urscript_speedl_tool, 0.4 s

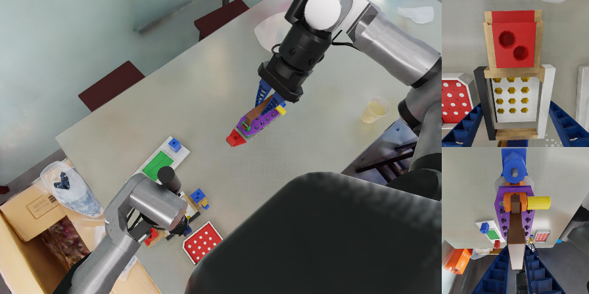R 103 655 358, -38 87 -31, 65 1 -76, 18. L -130 847 115, 0 100 0, -64 0 77, 86. Camera 886, 0 93 36, 100 0 0

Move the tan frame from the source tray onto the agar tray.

speedl(in_tool([0.000, 0.000, 0.000, 0.00, 0.00, 0.00]), a=5) # right
rq_move(247) # right
speedl(in_tool([-0.012, -0.098, -0.078, 0.01, -0.01, 0.01]), a=5) # left
rq_move(70) # left
